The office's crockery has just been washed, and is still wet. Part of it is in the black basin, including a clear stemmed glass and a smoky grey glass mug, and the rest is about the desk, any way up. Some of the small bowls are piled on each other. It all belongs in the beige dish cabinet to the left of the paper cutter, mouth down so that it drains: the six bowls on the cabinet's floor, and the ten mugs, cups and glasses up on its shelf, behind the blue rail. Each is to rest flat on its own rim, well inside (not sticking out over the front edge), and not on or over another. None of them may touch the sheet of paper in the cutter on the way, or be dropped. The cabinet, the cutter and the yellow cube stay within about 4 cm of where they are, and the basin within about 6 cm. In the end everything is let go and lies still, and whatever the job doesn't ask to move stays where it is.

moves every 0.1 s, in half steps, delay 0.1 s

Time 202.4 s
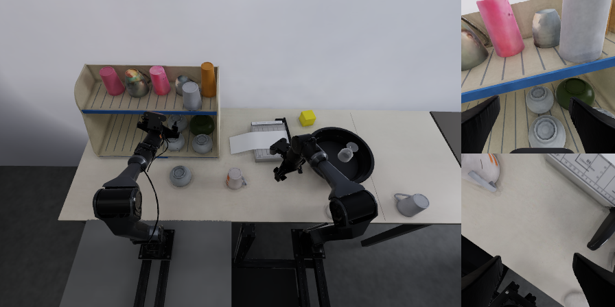C559 R562715358491600499576508565088 L437694409508539592596522482086

R564506478 L577540467499534502500
R565506476500502497500 L576542464497534500500
R565506476500502497500 L575544463496534499500
R565504476501502496500 L576548461496536499500
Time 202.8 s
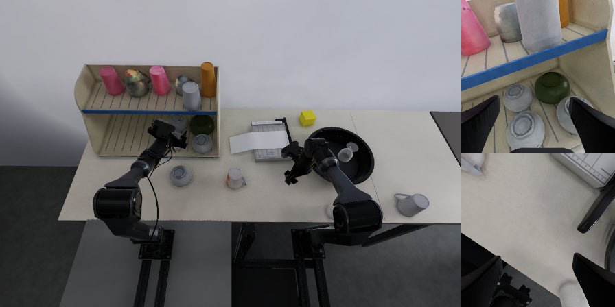C559 R572716355491600500578507562088 L448700403524540589591522465086

R567506477499502494500 L576548461493536500500
R568506476499502494500 L575550459493538500500
R567506473499500494500 L574550457491538498500
R567504470499500494500 L573548455491540498500
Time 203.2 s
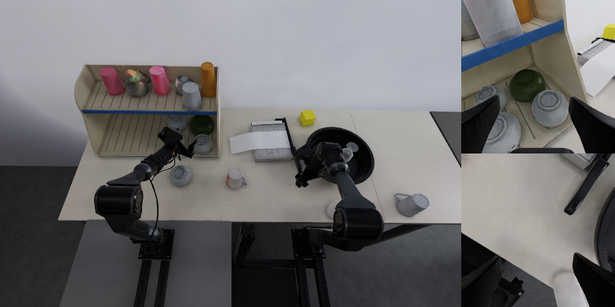C559 R583716352492600501580505559088 L459706397541541582583521448086

R565504469499500494500 L574548453491540498500
R565504466498502493500 L574546450490540497500
R563506465498502493500 L574546450490540497500
R565506463498502493500 L572544449488540499500
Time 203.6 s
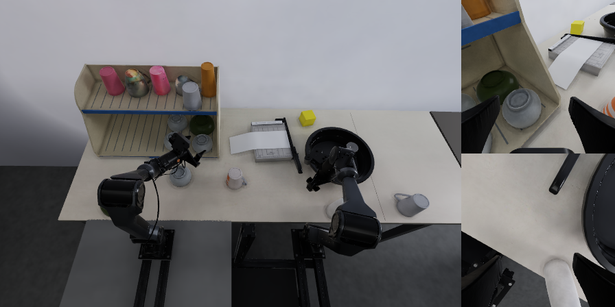C559 R593716347495600503582503557088 L470712390557543570571518431086

R563506462496502495500 L574544447488542499500
R563504462496502495500 L572544446487542498500
R560504462496502495500 L571542448488542496500
R558504458496502495500 L568538448491542496500
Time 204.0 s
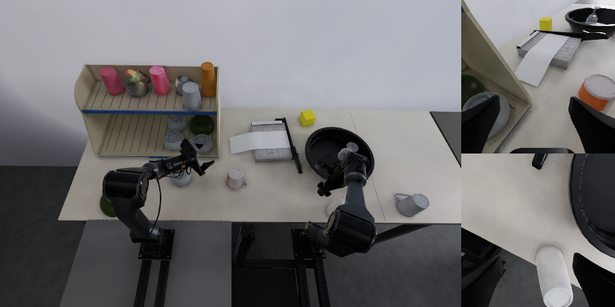C559 R603717343497600503584501554088 L480718383570545555556513418086

R556504457495502496500 L568536448491544496500
R538504469 L546526464494532498500
R534504471496500499500 L542524467494530498500
R531506471 L538524469494526498500
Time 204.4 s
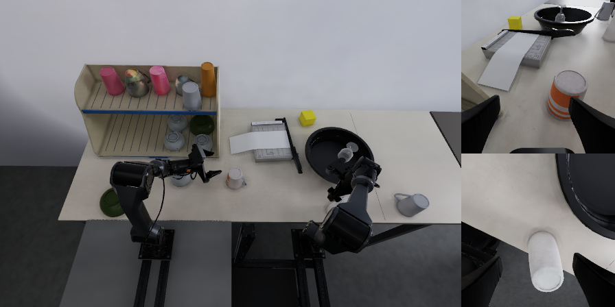C559 R612717337499600502586499551088 L491723375582545536536507407086

R533506469494500498500 L539524467494526498500
R521506478 L528518476496520499500
R517506480 L524516478496518499500
R514508481494500501500 L520516480496516499500
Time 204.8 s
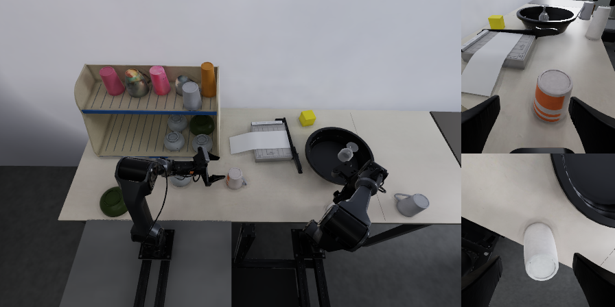C559 R617716334501600502586498550088 L496726370586544525526504403086

R514508481 L520516480496516499500
R513508482 L519516481496514499500
R512508484 L517514483497514500500
R511508486495498504500 L516514485497514500500
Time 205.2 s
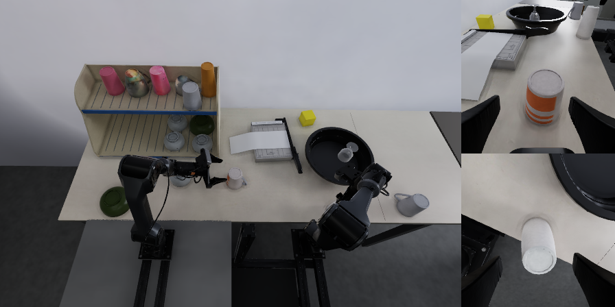C559 R619716331501600502587498549088 L498728368588544518519502402086

R511508486495500504500 L516514485497514500500
R510508487495500504500 L515514486497512500500
R507506490 L511510488497508500500
R504506495 L508508493
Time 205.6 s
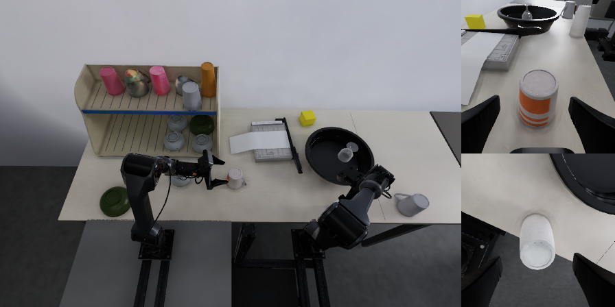C559 R621717330501600501588499548088 L500729366589544513514501401086

R501506496 L505506496
R500504497 L504508495
R500504497 L504506498
R501504496 L504508498
R501504498 L502506497
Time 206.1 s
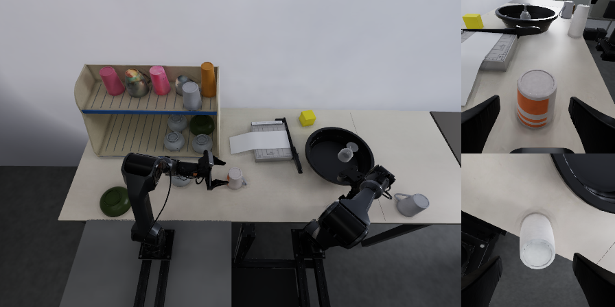C559 R621717329500600501588500548088 L501729365589544512513501401086

L501504498
hold
hold
hold
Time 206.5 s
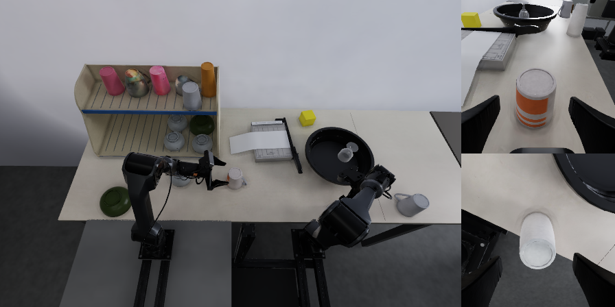C559 R621718329499600499587501549088 L501730365589544511512500401086

hold
R502518501 L514510501
R503534502 L529522501
R503550502 L539530504
R503556502502498497500 L541534508
R502554504 L538532513
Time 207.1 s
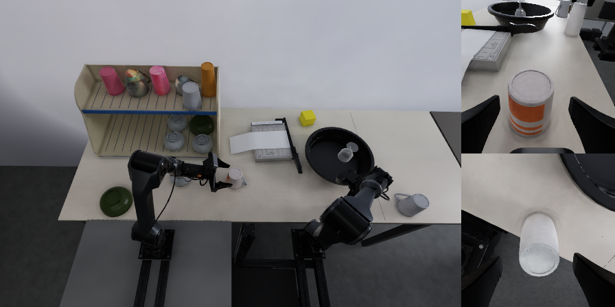C559 R621722329498600498587503549088 L506733364590543509510498401086

R502550504 L533532512
R502542504 L526528512
R500538503 L522524511
R500530503 L516518512
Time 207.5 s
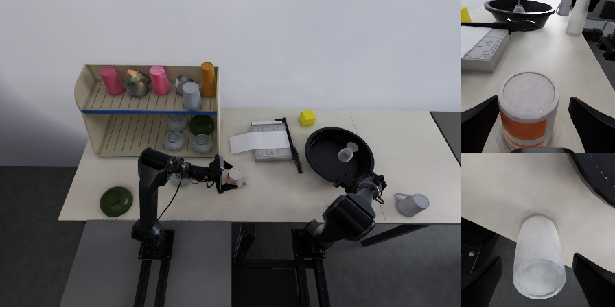C559 R621730329499600499587502549088 L512738364590543509510498401086

R499526502 L513516512
R500516503 L504510511
R499510502 L500508510
R499506502 L497504508
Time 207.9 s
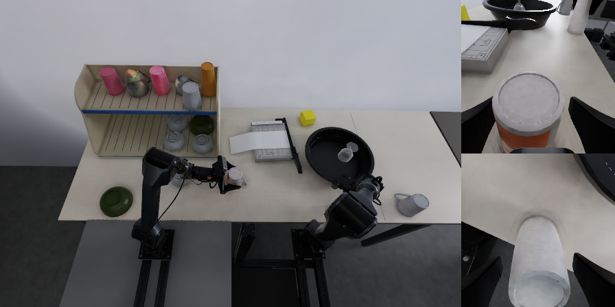C559 R621733329499600499587501549088 L514739365590543509511499401086

R499506502 L497504508
R499506502500500500460 L497504508502498504460
R497506500500500500460 L497504508502498504460
R497504500500500500460 L496504505500498503460
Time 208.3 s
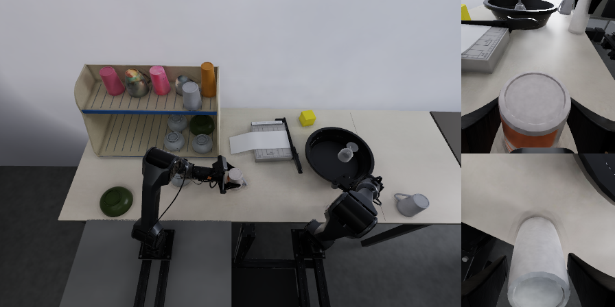C559 R621733329499600499587501549067 L514740365589544510511499401071

R500502500500500500460 L498504503502498501460
R500502500500502500460 L498502503502498501460
R500502500500502500460 L498502503502500501460
L497504500
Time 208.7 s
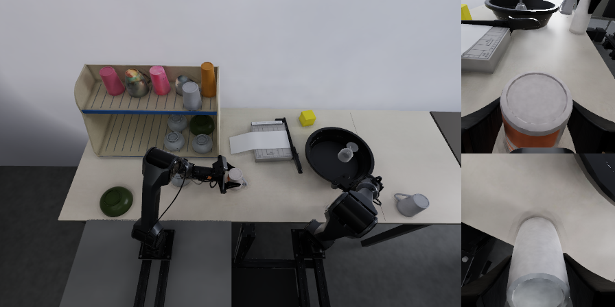C559 R621733329499600499587501550059 L514740366589544510512499401069

L497502500
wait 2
R500484500 L500484500
R500468500 L500464500503500500490
R498446499 L500442500
R500426500 L502420497
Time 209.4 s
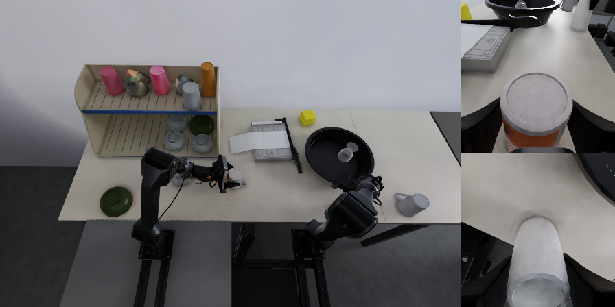C559 R621732329499600499587501550059 L513739366588546511512502401069

R500440500 L508428493497500490490
R498462499 L509448492496502489490
R500478497 L509468492497502490490
R501482498 L508474493497502490490
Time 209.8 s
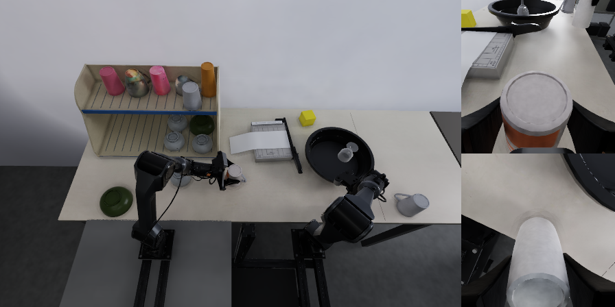C559 R621726329499600499587502550059 L513733366587547512512503401069

R503484500 L508472493497500490490
R502484501 L509472494497500490490
R502488501 L508474493497502490490
R501492498 L506482495498502493490
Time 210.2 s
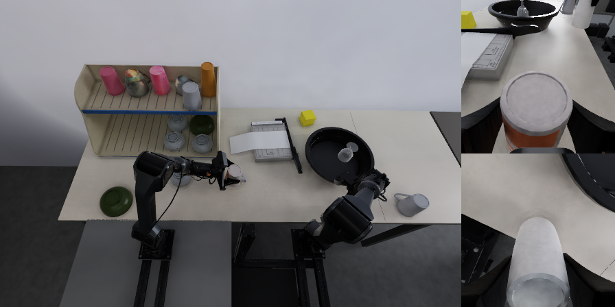C559 R621724329499600499587501549059 L513731366588546512512502401069

R501496498 L504488498
L503494500
hold
hold
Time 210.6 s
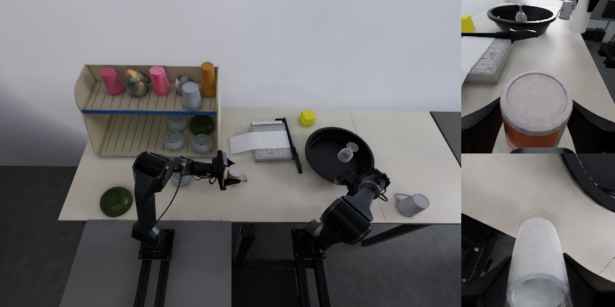C559 R621724329500600499587501549059 L514730365589544510511500401069

hold
R484494508499498502490 L486488512503490500490
R467490515496498505490 L471476523504480501490
R448488524494496508490 L454464536508470503490
R437488528496496509490 L444462546508460506490
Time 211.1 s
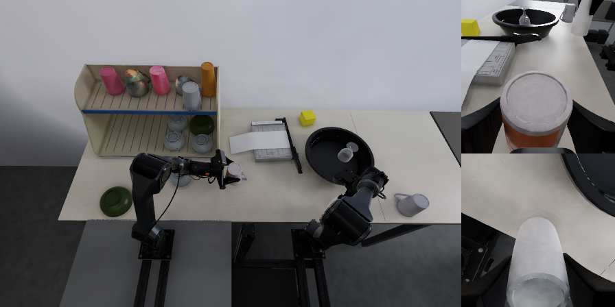C559 R618723331499600498586502551059 L512726367589543515516502401069

R431492533497496508490 L437460548507456508490
R428496537498498506490 L433462547507454508490
R425500537501498506490 L430462545505454506490
R424500536501498506490 L429462542506454505490
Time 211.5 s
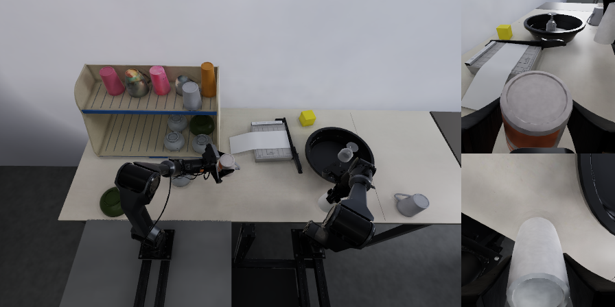C559 R608721336497600495584506554059 L503718374582544536536509407069

R425500534501498506490 L427462541506454505490
R425500531501498506490 L426462540505454504490
R425498531499498504490 L426460540504454505490
R423498530499496504490 L426460540504454505490
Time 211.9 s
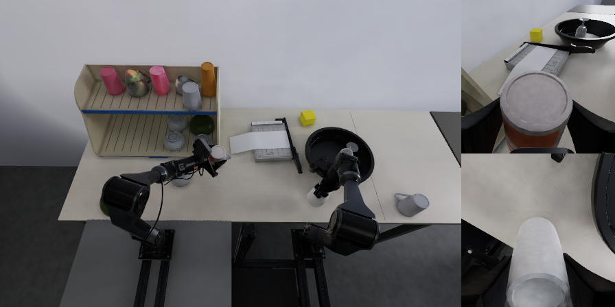C559 R597721341496600495582506557059 L493710380571542557557513419069

R423500530498498506490 L429458539502456504490
R423502527496498505490 L430456538502456504490
R421502526496498505490 L431454539500458503490
R422502525496498505490 L431450543500458503490
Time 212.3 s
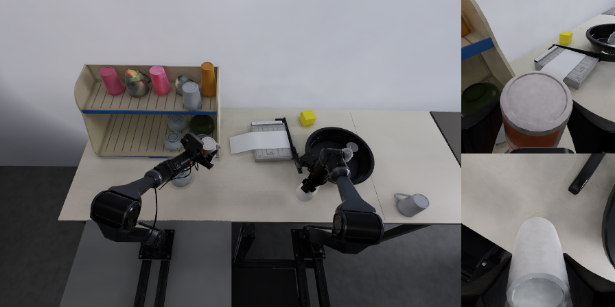C559 R585720346496600495580506560059 L482702385555542573574515435069

R422502525495498504490 L434446543500460500490
R422502522496498502490 L432444542498462499490
R422502522496498502490 L431444536497464498490
R421502519497498500490 L432442532496464499490
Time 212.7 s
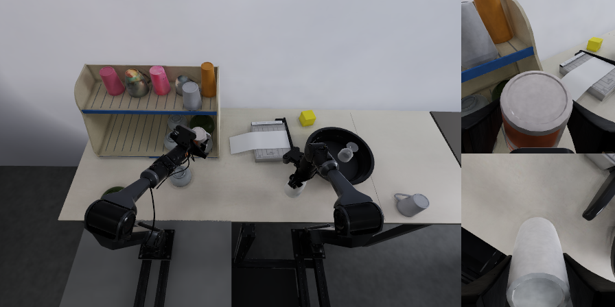C559 R573719350496600495578507563059 L472694391539541583586515452069

R425502521 L431442526495466496490
R425504521497498500490 L432442522494468495490
R427506525 L434444526494470495490
R428508527498498499490 L435448531492472497490
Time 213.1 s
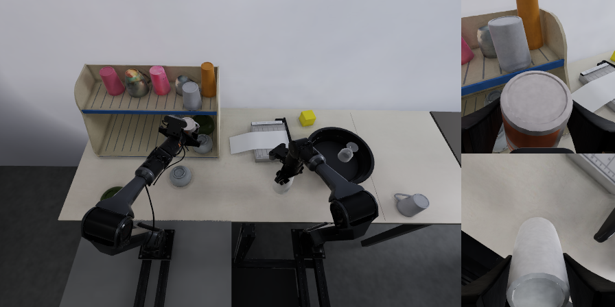C559 R560718354496600495576506565059 L461685396524542588594512469069

R428510527 L440454545494476495490
R428512524500498497490 L445460554494480495490
R429514525 L454472566494482495490
R429516525500498497490 L459482572494484495490
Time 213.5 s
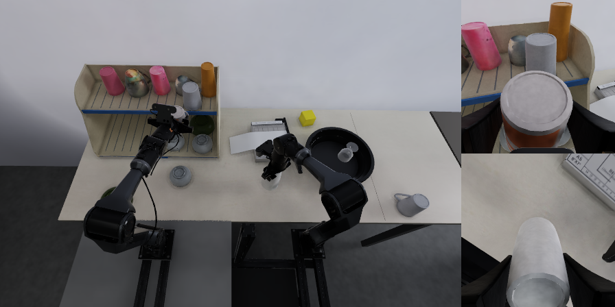C559 R548719359496600495575506566059 L452676403513543589598507482069

R431518523 L461490576494486495490
R430520520501498496490 L462494579495488496490
R434522516 L465500578496490495490
R438524514 L466504577498490496490
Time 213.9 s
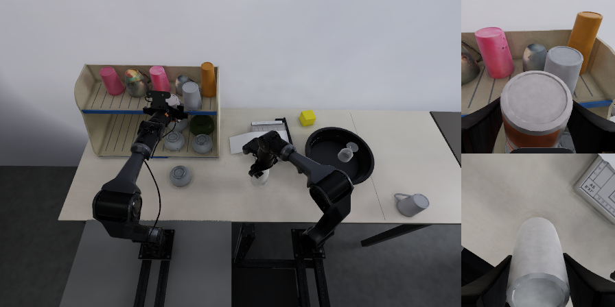C559 R536721363498600496574504567059 L446674415507545589599504490069

R443524510500500497490 L468508571498492496490
R447524511501498498490 L468508566500492497490
R454524508 L473510557498494499490
R457524508 L478508553498494499490
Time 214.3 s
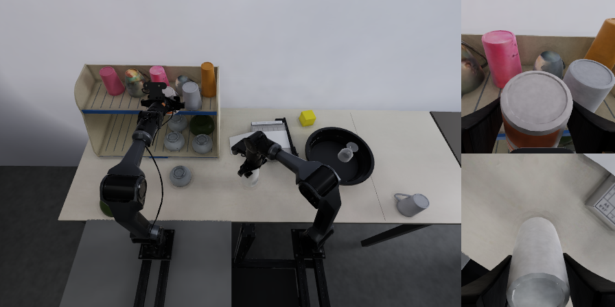C559 R527724364499600497573503568059 L440675427504545589600501495069

R464524505503500500490 L484508545501496498490
R466524505 L487510540
R474526505 L489512534
R477526508 L493510532
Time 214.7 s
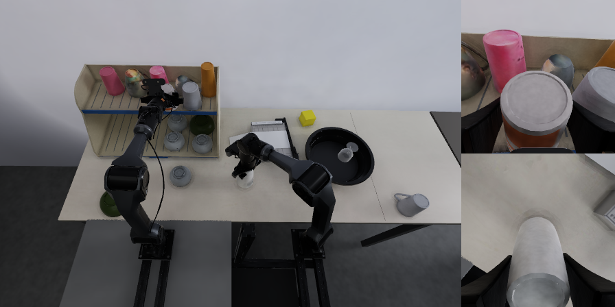C559 R522726364500600497573502569059 L438678433502545589600500498069

R482522507 L497506525
R487522508 L499504519
R490520507 L500504513
R492522507504500501490 L502508511
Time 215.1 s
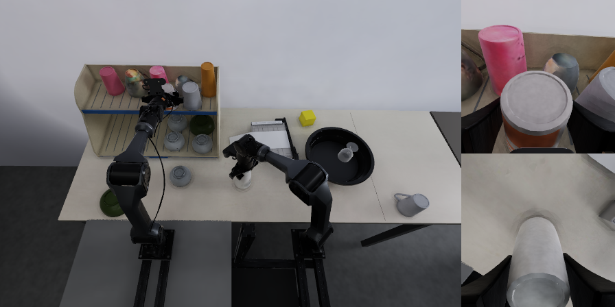C559 R520729364500600497573502568059 L438681436502545589600499498069

R494520505 L500510510
R496522505 L501514508
R499524502 L501518506
R500522500 L502514504
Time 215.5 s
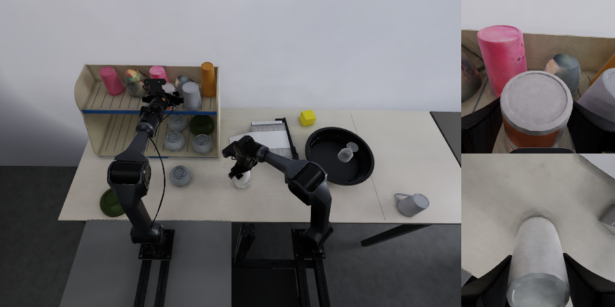C559 R519730365499600499573501568059 L438682437502544590600499498069

R500518500 L500510503
R500516500 L500504503
R500514500 L500502503
R500514500 L500504503
R501514498 L500502503
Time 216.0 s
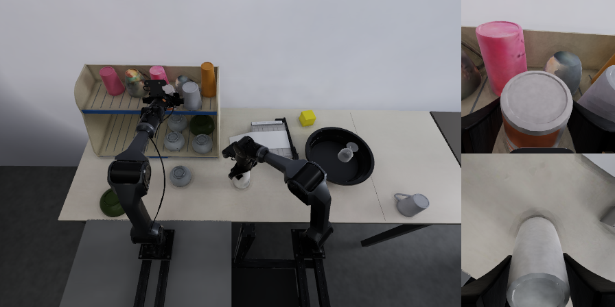C559 R519731365499600499573501568059 L437683437502545590600499498069

R500512500
R500506500
hold
hold
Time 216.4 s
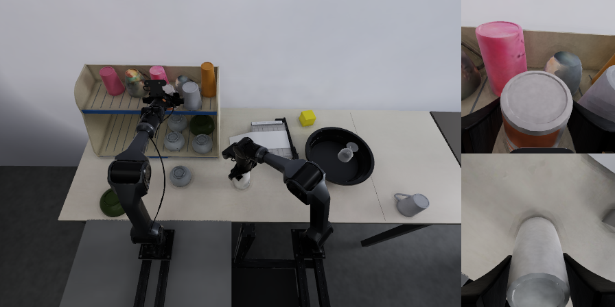C559 R519733365500600499573501568059 L437683437502544590600499498069

hold
R500500500500500500528 L502502501500500500521
R500500500500500500528 L502502501498500499521
R500500500500500500523 L500502500498500499518
